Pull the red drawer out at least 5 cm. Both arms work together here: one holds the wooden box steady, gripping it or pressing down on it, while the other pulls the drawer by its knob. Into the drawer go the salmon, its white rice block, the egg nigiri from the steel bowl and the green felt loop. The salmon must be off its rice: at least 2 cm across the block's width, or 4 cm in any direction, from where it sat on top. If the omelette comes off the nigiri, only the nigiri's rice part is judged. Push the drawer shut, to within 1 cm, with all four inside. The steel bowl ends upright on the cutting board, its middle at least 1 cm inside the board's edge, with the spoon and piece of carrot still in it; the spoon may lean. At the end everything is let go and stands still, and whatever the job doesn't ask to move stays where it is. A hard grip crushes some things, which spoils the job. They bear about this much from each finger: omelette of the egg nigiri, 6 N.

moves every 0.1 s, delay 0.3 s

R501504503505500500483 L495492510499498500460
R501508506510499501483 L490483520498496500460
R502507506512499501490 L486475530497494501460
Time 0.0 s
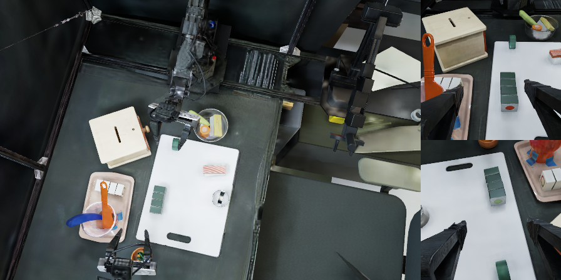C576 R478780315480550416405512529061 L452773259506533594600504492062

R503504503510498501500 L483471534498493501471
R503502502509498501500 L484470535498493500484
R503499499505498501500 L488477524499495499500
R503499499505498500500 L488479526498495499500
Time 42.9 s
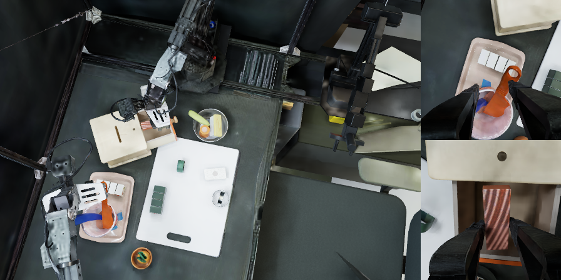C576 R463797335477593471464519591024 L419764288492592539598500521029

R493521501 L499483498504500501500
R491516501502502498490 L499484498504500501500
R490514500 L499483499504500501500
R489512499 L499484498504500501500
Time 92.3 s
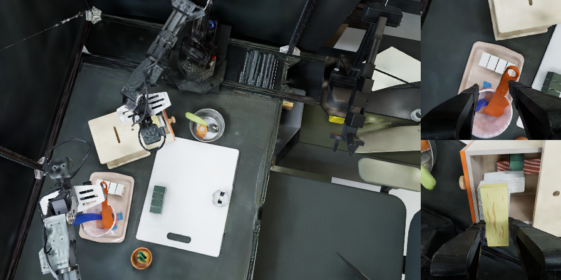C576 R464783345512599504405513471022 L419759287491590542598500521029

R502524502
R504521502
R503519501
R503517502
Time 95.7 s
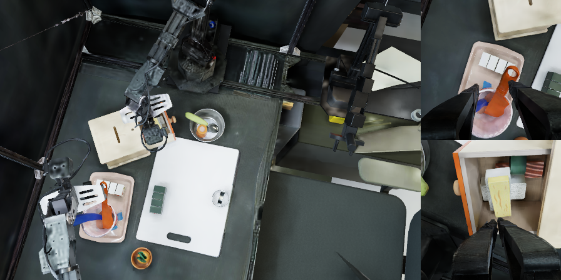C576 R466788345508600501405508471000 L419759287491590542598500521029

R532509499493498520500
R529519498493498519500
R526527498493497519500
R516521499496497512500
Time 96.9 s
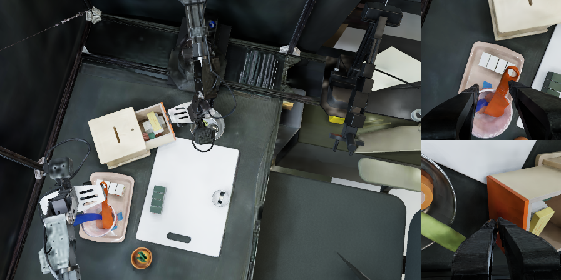C576 R482804341464592483413460471000 L419759287491590542598500521029

R468500487
R469499487
R479499490
R482499491
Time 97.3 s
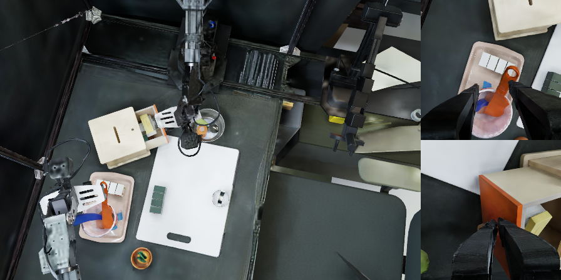C576 R472806339463592484413460470000 L419759287491590542598500521029

R483499491
R481499491
R483499493
R486499494
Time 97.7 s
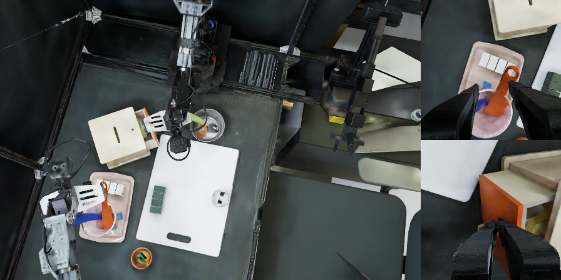C576 R464806336464592485413460470000 L419759287491590542598500521029

R488499494
R492498494
R492498495
R492499495
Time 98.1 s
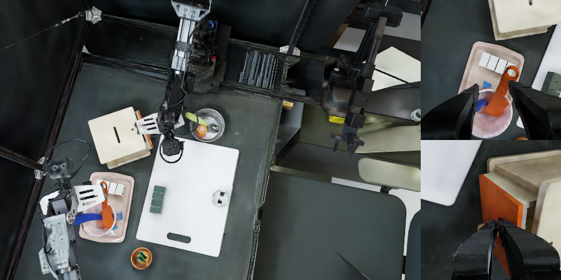C576 R459806335464592485413461470000 L418759287491590542598500521029

R490499495
R491498494
R493499496
R496498496
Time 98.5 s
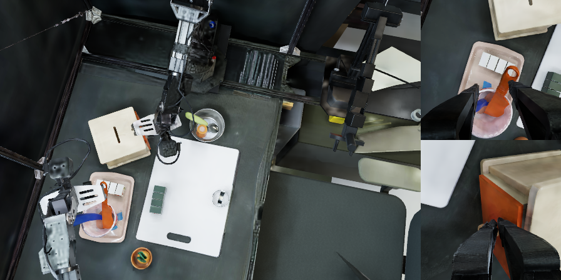C576 R457806334464592485413461470000 L418759287491590542598500521029

R497498497
R497498497
R497498497
R498498497
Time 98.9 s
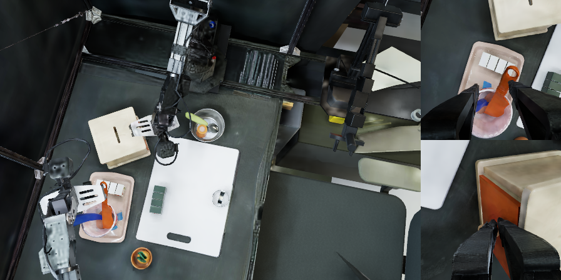C576 R456806333464592485413461470000 L418759287491590542598500521029

R498499498
R498499498
R497498497
R498498497
R498498497
R498499498
R498498497
R497499498
R498498497
R497498497
R498499498
R506489501
R515478503
R526470506498501499500
R536468506499502497500
R540474505499504495525
R541481504499505494525
R542485504499506493517
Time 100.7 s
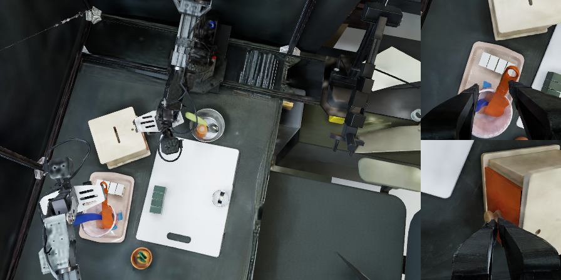C576 R461800336464592486412461471000 L418759287491590542598500521029

R528490502499504495500
R528492502500503495500
R533492503500505494500
R541491504500506493500
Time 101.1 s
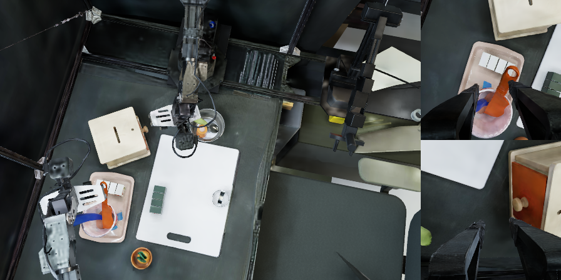C576 R475794338469594488408467477024 L418759287491590542598500521029

R530493501499503495500
R529496503500503495500
R534497504500505495500
R542498505500505494500
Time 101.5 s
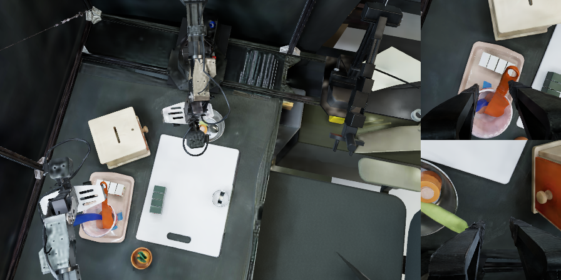C576 R487792340474596491405473482024 L418759287491590542598500521029

R531498503500502495500
R530501503500502496500
R533503504501504495500
R542505506501504495500
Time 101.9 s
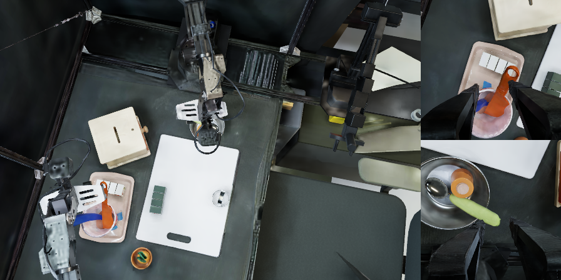C576 R498791342479598493403478488024 L418759287491590542598500521029

R530503504501502496500
R527506503501501497500
R525509503501502497500
R527510503500502497500
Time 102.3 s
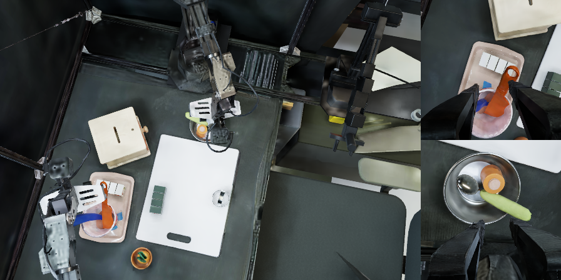C576 R509792344483598495402483492024 L418759287491590542598500521029

R523508502500501497500
R515511502
R509512501
R506513501
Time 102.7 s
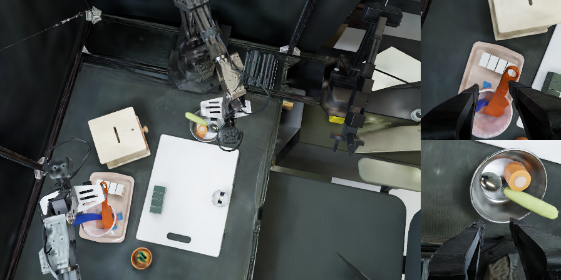C576 R518795345486599496401486495024 L418759287491590542598500521029

R505512502
R504511502
R504511502
R504511503
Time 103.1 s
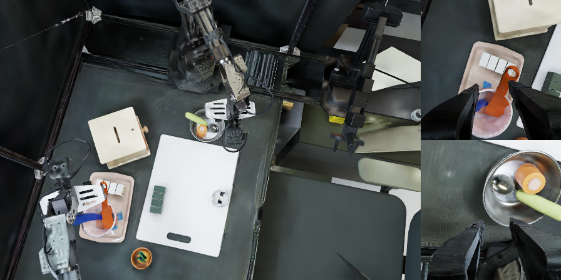C576 R521798345487599496401487496024 L418759287491590542598500521029

R504510502
R502507502
R501504502
R501503502
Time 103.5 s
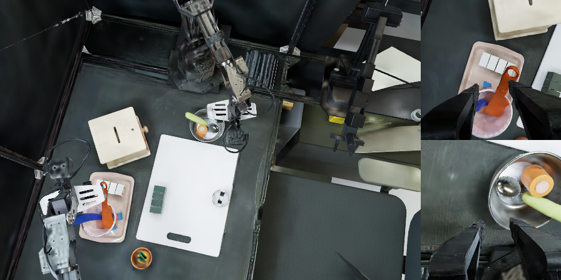C576 R522801345487599496401487496024 L418759287491590542598500521029

R500503501
R501503502
R501502501
R500502502
R500502502
R500502502
R501502501
R501502501
R500502501
hold
hold
R500502502
R500502502
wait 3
R500512500
R499523499
R498528498
R497529499
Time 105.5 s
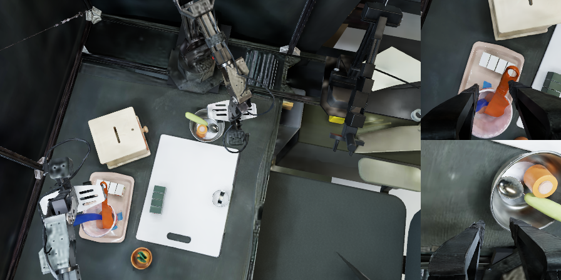C576 R522803345487599496401487495024 L418759287491590542598500521029

R497525500
R497520499
R497512499
R497505500
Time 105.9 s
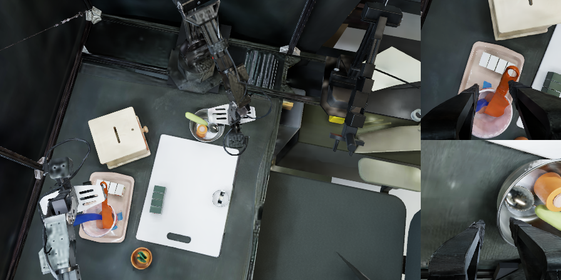C576 R522812345488599496401487494024 L418759287491590542598500521029

R497501499
R497501500
R498501500500502499475
R498501500500502499475
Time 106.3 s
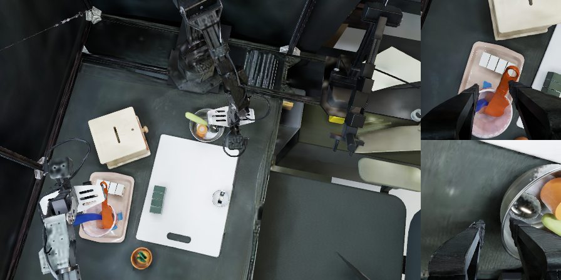C576 R522816345488599496401487494024 L418759287491590542598500521029

R497500500500501500488
R498500500
R498500500
hold
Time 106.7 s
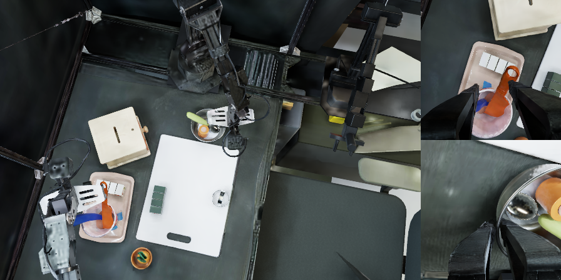C576 R522816345488599496401488494003 L418759287491590542598500521029

R497490497
R496479494
R495473486
R494472477
R491480466
